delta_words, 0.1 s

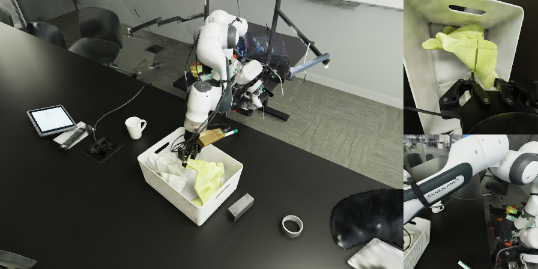R -59 867 740, -18 96 -24, -63 -29 -72, 47. Camera 1061, 0 69 72, 100 0 0

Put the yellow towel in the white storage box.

R right 2 up 2 near 7 tipnear 1 close 40
